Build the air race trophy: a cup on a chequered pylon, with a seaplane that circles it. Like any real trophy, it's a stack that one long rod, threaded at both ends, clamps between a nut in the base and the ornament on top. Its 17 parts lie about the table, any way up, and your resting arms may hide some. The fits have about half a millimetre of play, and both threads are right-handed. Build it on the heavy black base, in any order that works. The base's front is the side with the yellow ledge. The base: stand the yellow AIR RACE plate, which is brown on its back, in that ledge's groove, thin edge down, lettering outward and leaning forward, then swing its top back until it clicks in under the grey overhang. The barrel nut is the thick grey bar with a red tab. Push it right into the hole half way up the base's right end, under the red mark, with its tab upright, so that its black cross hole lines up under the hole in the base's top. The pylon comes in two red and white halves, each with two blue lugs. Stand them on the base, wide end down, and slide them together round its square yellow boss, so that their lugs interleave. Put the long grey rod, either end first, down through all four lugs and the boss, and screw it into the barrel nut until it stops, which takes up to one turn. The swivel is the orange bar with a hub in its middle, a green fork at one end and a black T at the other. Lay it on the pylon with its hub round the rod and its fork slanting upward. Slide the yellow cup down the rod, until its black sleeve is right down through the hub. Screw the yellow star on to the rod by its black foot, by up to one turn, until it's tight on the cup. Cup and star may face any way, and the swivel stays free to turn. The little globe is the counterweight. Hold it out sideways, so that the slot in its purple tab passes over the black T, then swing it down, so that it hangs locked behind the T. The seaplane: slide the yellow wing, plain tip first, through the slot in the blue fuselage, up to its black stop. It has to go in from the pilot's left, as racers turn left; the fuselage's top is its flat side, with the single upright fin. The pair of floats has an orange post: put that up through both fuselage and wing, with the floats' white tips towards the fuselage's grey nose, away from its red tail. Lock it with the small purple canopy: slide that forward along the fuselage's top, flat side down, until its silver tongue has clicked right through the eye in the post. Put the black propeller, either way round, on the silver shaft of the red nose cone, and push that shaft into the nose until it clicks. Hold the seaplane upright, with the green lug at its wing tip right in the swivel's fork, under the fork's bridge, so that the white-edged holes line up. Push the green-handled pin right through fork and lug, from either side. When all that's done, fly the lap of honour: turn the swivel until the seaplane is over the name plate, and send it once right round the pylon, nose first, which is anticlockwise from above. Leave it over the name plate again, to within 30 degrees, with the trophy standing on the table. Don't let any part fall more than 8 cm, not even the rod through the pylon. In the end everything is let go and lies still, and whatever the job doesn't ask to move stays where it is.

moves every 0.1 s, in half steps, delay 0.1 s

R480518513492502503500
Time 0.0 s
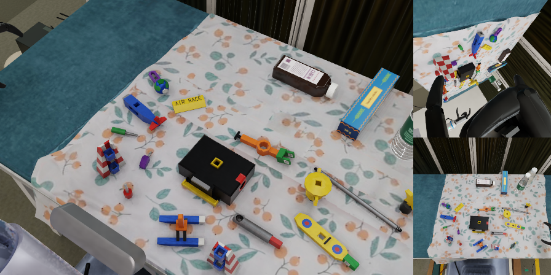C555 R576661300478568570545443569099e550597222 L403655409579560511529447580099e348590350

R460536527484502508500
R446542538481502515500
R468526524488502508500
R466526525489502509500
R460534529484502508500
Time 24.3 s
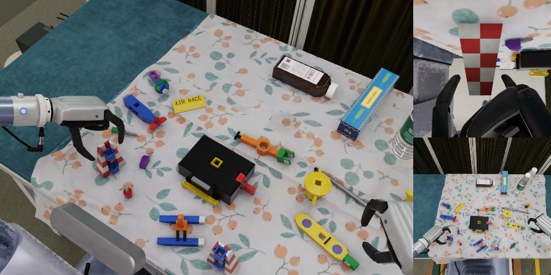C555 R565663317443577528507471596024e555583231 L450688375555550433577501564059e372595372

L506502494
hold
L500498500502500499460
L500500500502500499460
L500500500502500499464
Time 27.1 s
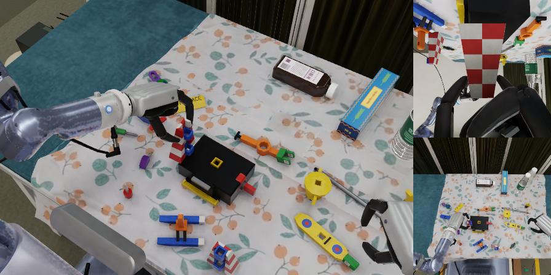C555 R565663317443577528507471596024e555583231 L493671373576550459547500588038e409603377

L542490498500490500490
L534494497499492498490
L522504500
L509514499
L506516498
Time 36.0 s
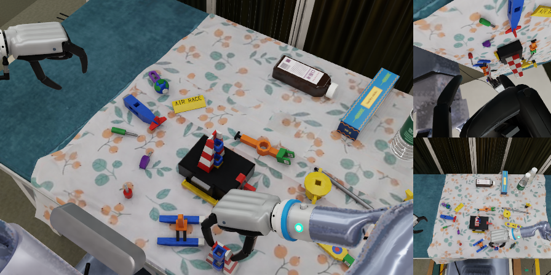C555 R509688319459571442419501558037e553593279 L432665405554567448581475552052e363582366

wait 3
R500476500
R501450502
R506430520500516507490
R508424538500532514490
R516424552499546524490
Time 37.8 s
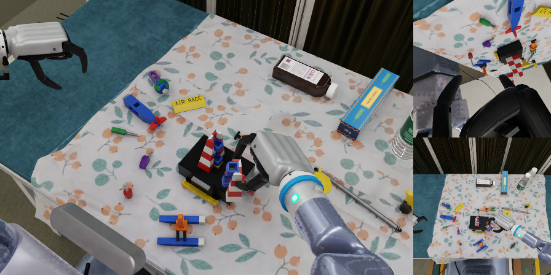C555 R514664346421561508502489599037e558591254 L432665405554567448581475552052e363582366

R512512554496558493490
R512518586483560489490
R512534600469554487490
R506546578475536488490e437496643
R498556547484520491490e454524586
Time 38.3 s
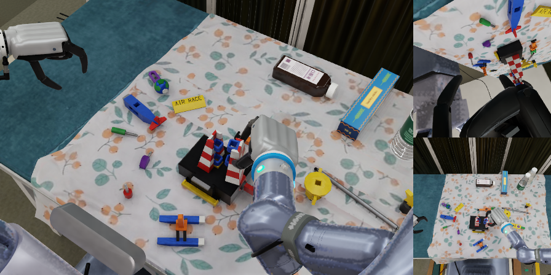C555 R517670363434570528538499592037e553587279 L432665405554567448581475552052e363582366

R496536515494506499490
R504510502
R507498503
R505498504
R505498504
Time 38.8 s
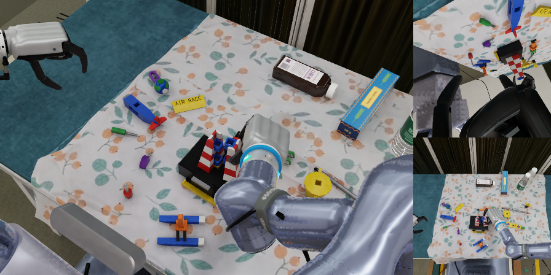C555 R516675365435571528540501592037e548590287 L432665405554567448581475552053e363582366

R504498502
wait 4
R497502502
R491506504503500501490
R491506504
R496506501
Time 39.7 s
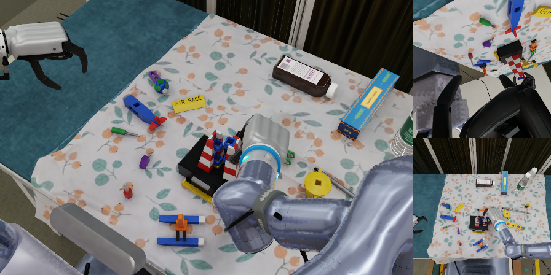C555 R515675365435570529540500591037e548591288 L432665405554567448581475552053e363582366

R502506499
R497506502
R492504506
R488500508
R485500510
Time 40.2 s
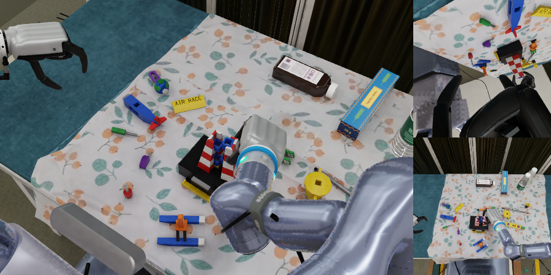C555 R514676366435570529541500591037e547592289 L432665405554567448581475552053e363582366

R487500509
R488500508
R493498504
R494498502
R496498498
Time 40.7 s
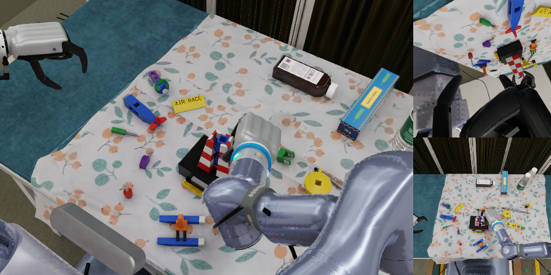C555 R513676368435570529541500591037e546593291 L432665405554567448581475552053e363582366

R492500496
R493500497500506500490
R493500500499514498490
R489500502500520500490
R487498502500522500490
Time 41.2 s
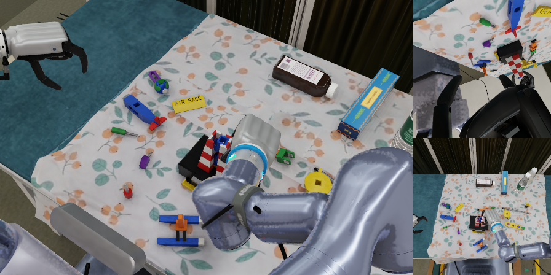C555 R512676367439571535549500587037e543595293 L432665405554567448581475552053e363582366

R489500502500520500490
R487498506500516500490
R490500507500508500490
R490498507
R496498505
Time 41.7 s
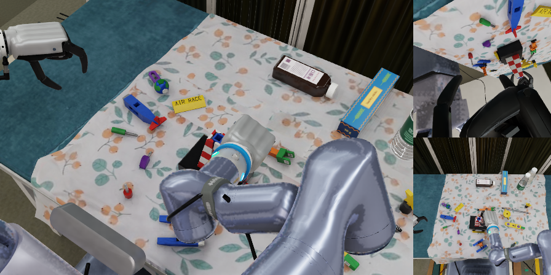C555 R510676368443571542559500581037e538599298 L432665405554567448581475552053e363582366

R498498504
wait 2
R498502501
hold
R498502501502500499528
R498500501502500499528
R498500501500500500523
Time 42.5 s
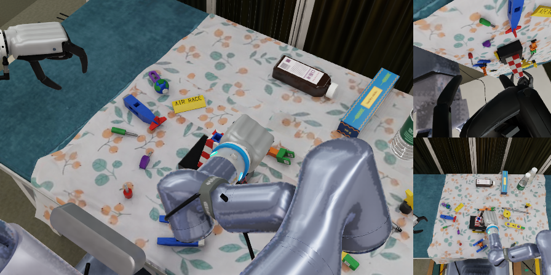C555 R510676368443571542559499581049e538599299 L432665405554567448581475552053e363582366

R500502500500500500506
hold
hold
R501502497
R509492492
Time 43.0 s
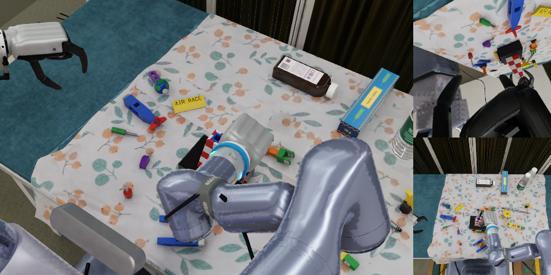C555 R510676369443571542559499581052e538598298 L432665405554567448581475552053e363582366

R517480486
R525474483
R525474483
R547448488494502494500
R569424492488504489500
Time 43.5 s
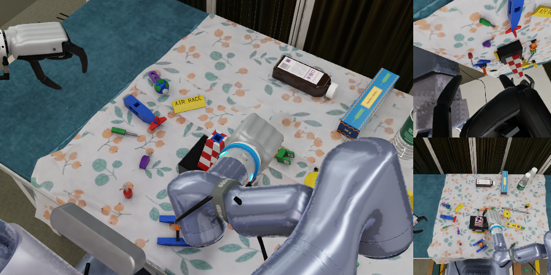C555 R516670364444573540559501581052e542592295 L432665405554567448581475552053e363582366

R578444501488506489500
R570486497489506491500
R569508492487506492500
R574518492486506490466
R572524493486506490466
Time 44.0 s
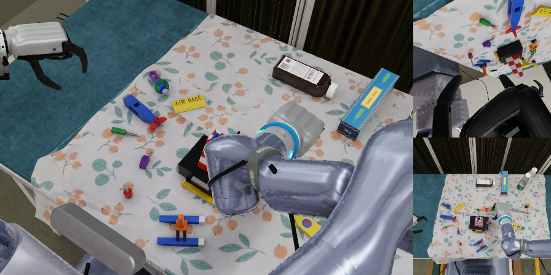C555 R535665364454582534563503578042e546580290 L432665405554567448581475552053e363582366

R568528490486504490484
R544518494491502494500
R547518495492504496500
R556524494488504493500
R573530490486506490500
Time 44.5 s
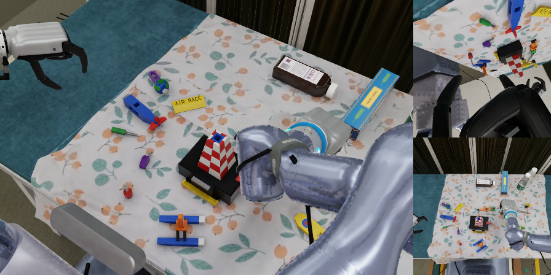C555 R549671362461588526565506576022e546579289 L432665405554567448581475552053e363582366

R544520494491502494500
R543520496491502497500
R554526495487504494500
R569530492487506492500
R538520496492502496500
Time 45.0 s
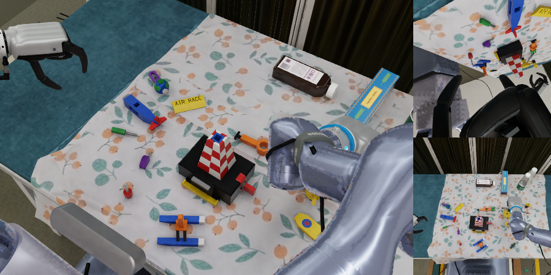C555 R563677360467593518568510573022e546582290 L432665405554567448581475552053e363582366

R529534497493502497500
R535552496491502497500
R539560491489502495500
R527540494493502497500
R517534496
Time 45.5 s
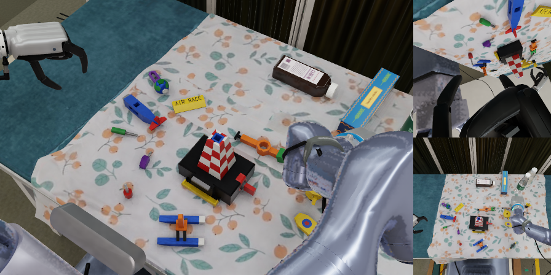C555 R572687359471595512569512571022e545588292 L432665405554567448581475552053e363582366

R518534498496500498500
R516536494
R511528498497500499500
R511522498497500499500
R509518496
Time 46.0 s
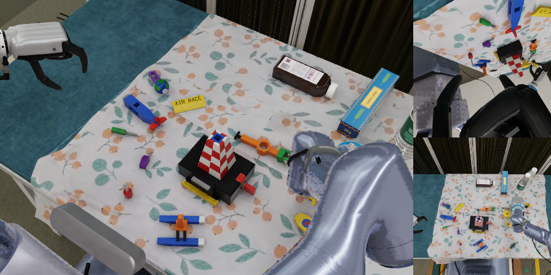C555 R575693359472595510570513571022e543594294 L432665405554567448581475552053e363582366

R507518496497502499500
R508516497
R506514501
R504514499
R503510498497500499500
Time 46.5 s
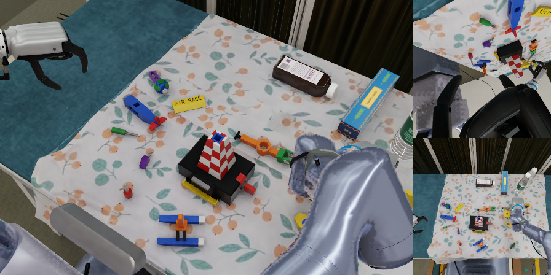C555 R577697359472596509570514570022e542597294 L432665405554567448581475552053e363582366

R503506498
hold
hold
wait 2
R495512503
R491522504
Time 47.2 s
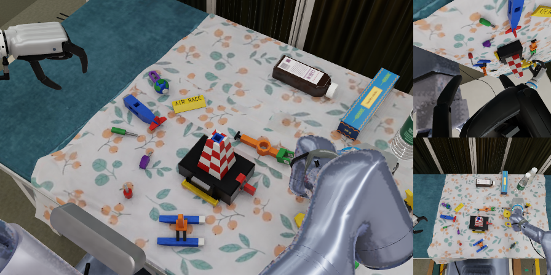C555 R577698359473596509571514569022e541599295 L432665405554567448581475552053e363582366

R489520502
R492516503
R498514504
R495516503
R495514503
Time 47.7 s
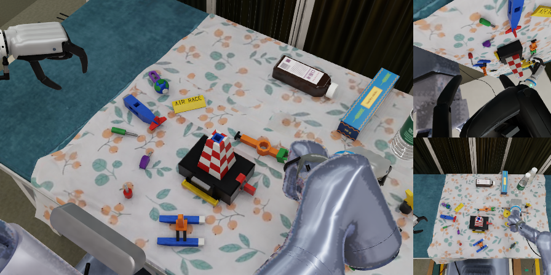C555 R575703360472596508570514570022e539603296 L432665405554567448581475552053e363582366

R497512502
R496512501
R497508499502498499494
R500506500502498499494
R502506496499500498495
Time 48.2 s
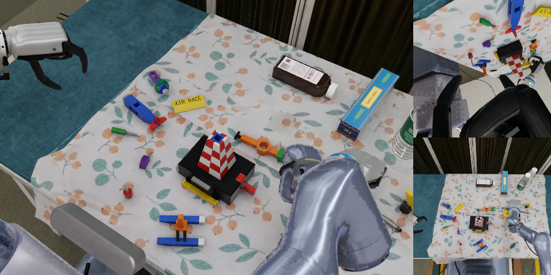C555 R574705360473596509570513570019e538605296 L432665405554567448581475552053e363582366

R501506497
R501504497500500500486
R501502497500500500487
R502502499500500500495
R502502499500500500495
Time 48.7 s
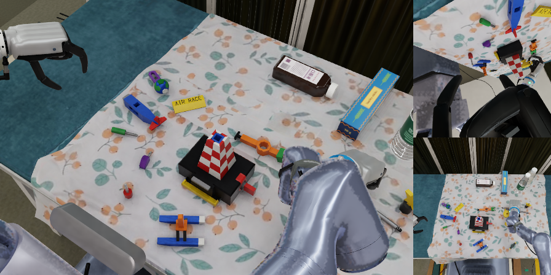C555 R574706360473596509570513570010e538606296 L432665405554567448581475552053e363582366

R501500497498500501495
hold
hold
hold
hold
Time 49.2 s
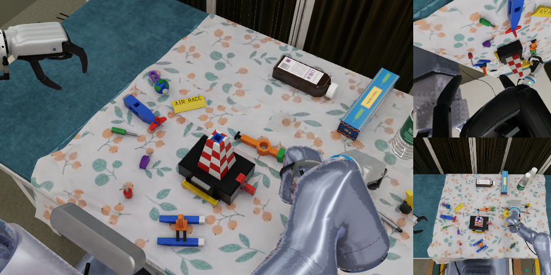C555 R575706360473596508570514570010e539603296 L432665405554567448581475552053e363582366

R500474500
R500448500
R500418507506502501495
R494404509511500502495
R486392507512500504495
R484382508513498506495
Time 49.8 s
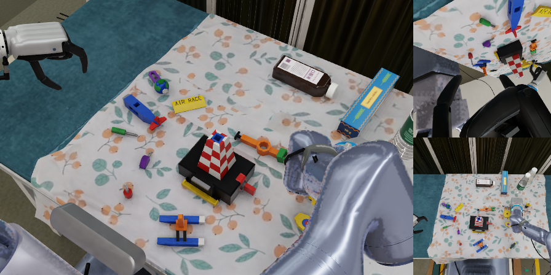C555 R572688360470595512569513571010e544589292 L432665405554567448581475552053e363582366

R481376511516498506495
R481376508516500506495
R481378508516500509495
R479378509516498509495
R465384512523496513495
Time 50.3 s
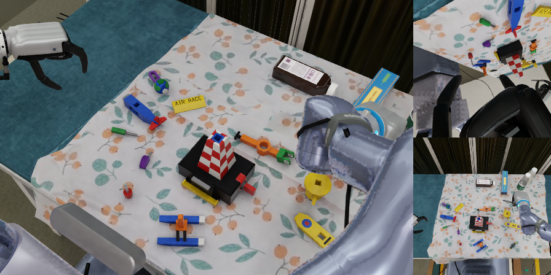C555 R567659361463590523568509573010e548569281 L432665405554567448581475552053e363582366

R450390514529496519495
R436404512535494527495
R428410512541492533495
R423416508539488534495
R425416510538488535495
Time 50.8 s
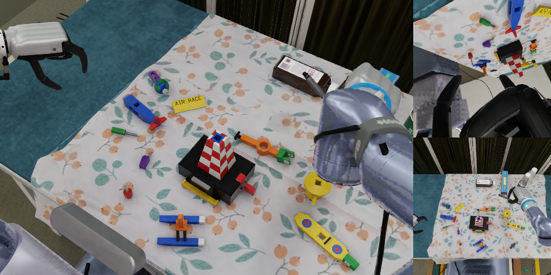C555 R549635364440565546562502578010e550559265 L432665405554567448581475552053e363582366

R424416512536488539495
R423416511534488540495
R423416511532486541495
R421416512531484542495
R418420511528482546495
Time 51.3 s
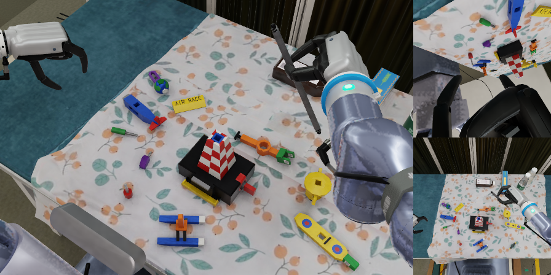C555 R529614367418523552553500585009e554568252 L432665405554567448581475552053e363582366

R417424512527480547495
R430496511522484540495
R443562509518486534496
R456604506511490531496
R460606508511490527496
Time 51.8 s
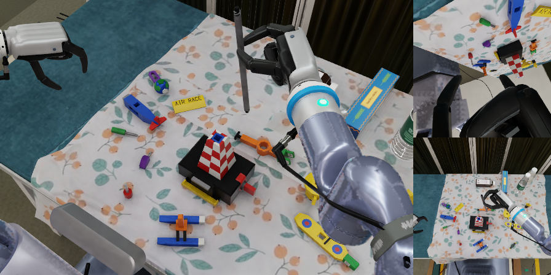C555 R512617370409486540540499591009e557596250 L432665405554567448581475552053e363582366

R470598506506492520496
R478586503504494514496
R490546499503496508496
R497516499
hold
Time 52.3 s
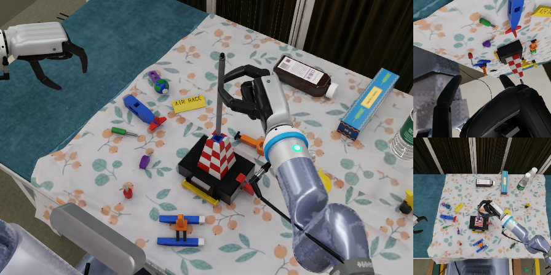C555 R507633370410475535536500593009e550621249 L432665405554567448581475552053e363582366

hold
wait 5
R497502499
R496504498
R497506495501500497496
R497508495
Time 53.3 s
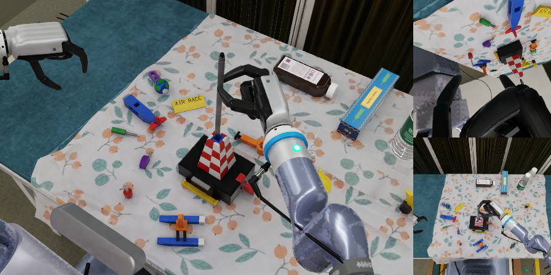C555 R507634370410475535536500593009e549622249 L432665405554567448581475552053e363582366

R498510497
R499512498
R501516497
R501516497
R502516499
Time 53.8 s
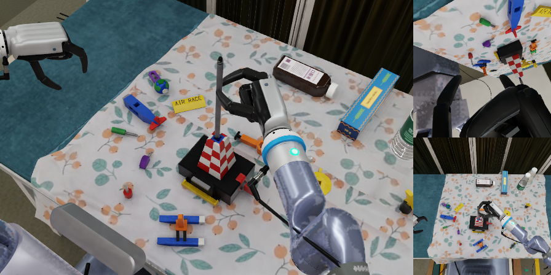C555 R507636370410475535536499593009e548623248 L432665405554567448581475552054e363582366

R500514500
R499514498
R499514498
R501516497
R501516497
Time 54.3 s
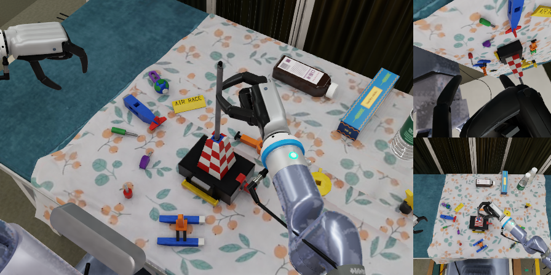C555 R507638370410475535536499593009e547625248 L432665405554567448581475552054e363582366

R501516497
R499516498
R499516498
R499514498
R501514497
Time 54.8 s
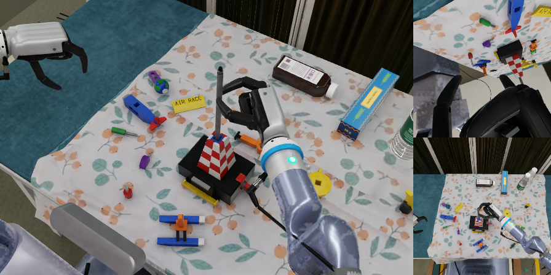C555 R507641370410475535536499593009e545628248 L432665405554567448581475552054e363582366

R499514498
R499516498502500499496
R498516497
R501514497
R502514499
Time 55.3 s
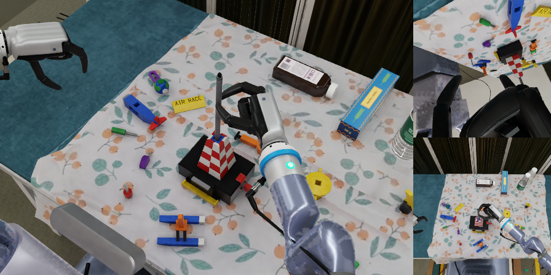C555 R507644370409475534536498593009e543630248 L432665405554567448581475552054e363582366

R502514499
R500514500
R499516498
R501514497
R502514499
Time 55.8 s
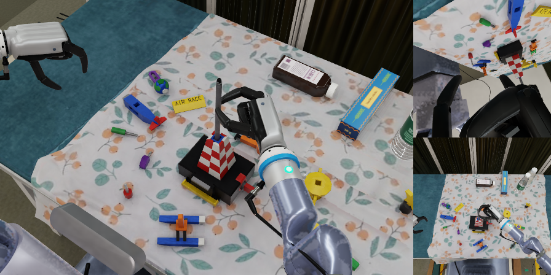C555 R507648370409475535536498593009e541632248 L432665405554567448581475552054e363582366

R500514500
R499514498
R501514497
R502516499
R502514499502500499496
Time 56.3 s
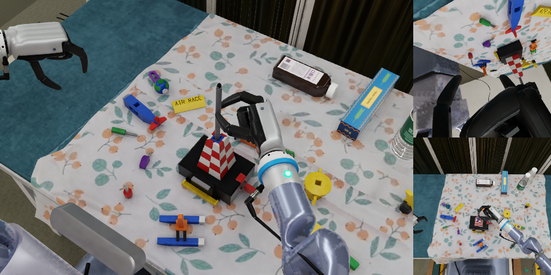C555 R507651370409475534536498593009e539634248 L432665405554567448581475552054e363582366

R499512498
R502514499
R502516499498500497496
R502516499
R499516498
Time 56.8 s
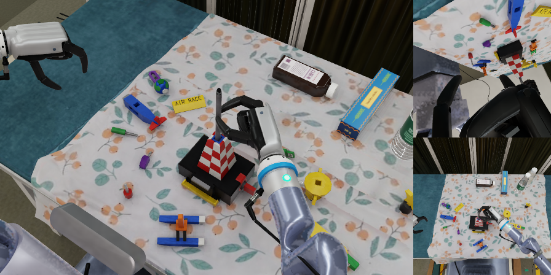C555 R507653370409476534536497593009e537636248 L432665405554567448581475552054e363582366

R500518500
R502516499498502501496
R502516499
R502514499
R501516497502500499496
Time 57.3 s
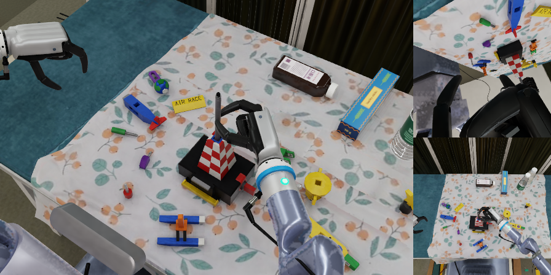C555 R507657370409476535536498593009e536637248 L432665405554567448581475552054e363582366

R501516497
R502514499
R502512499
R502514499
R502512499
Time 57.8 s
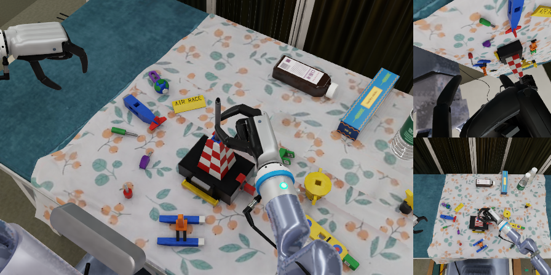C555 R507660370409476534536497593009e533639249 L432665405554567448581475552054e363582366

R502512499
R502514499
R502512499
R502512499
R500514500
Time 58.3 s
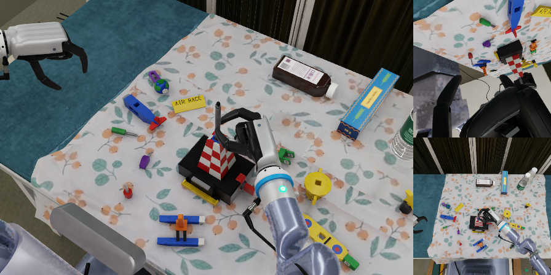C555 R507662370409476534536497593009e532640250 L432665405554567448581475552054e363582366

R500514500
R502512499
R501514497
R500512500
R500512500
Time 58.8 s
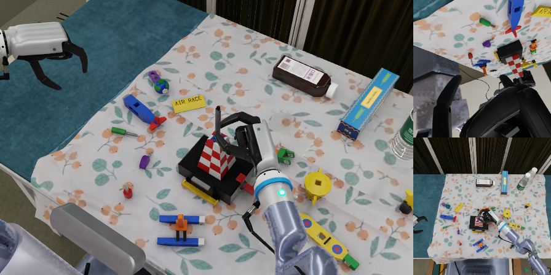C555 R507665370409476535536497593009e530641250 L432665405554567448581475552054e363582366

R500514500
R500512500502500499496
R500506500e506496506
R500506500e511494502
R502504499
